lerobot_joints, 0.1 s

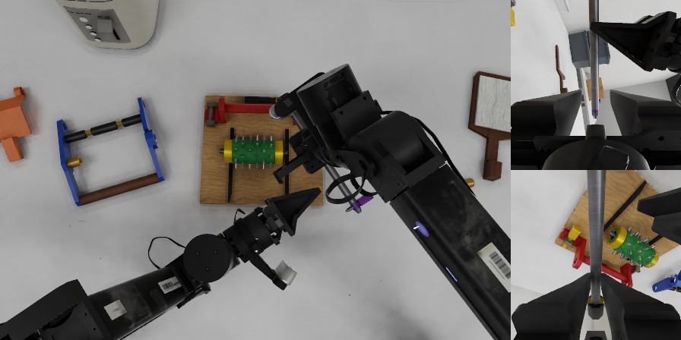R joints 34 102 98 -63 4 -3, 358 -81 161, 36 17 -92, -57 82 -7, 12. L joints -54 107 34 76 2 99, 277 -81 143, 57 -82 6, -16 -4 99, 34. Camera 160 5 759, 24 0 -97, 2 -100 0
{"right_j1.pos": 33.7, "right_j2.pos": 102.3, "right_j3.pos": 98.5, "right_j4.pos": -62.6, "right_j5.pos": 3.9, "right_j6.pos": -2.6, "right_grip.pos": 13, "left_j1.pos": -53.6, "left_j2.pos": 107.0, "left_j3.pos": 34.4, "left_j4.pos": 76.4, "left_j5.pos": 2.2, "left_j6.pos": 99.1, "left_grip.pos": 39}

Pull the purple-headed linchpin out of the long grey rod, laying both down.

{"right_j1.pos": 33.6, "right_j2.pos": 102.0, "right_j3.pos": 98.6, "right_j4.pos": -62.3, "right_j5.pos": 4.3, "right_j6.pos": -2.3, "right_grip.pos": 0, "left_j1.pos": -53.6, "left_j2.pos": 107.0, "left_j3.pos": 34.4, "left_j4.pos": 76.4, "left_j5.pos": 2.2, "left_j6.pos": 99.1, "left_grip.pos": 38}
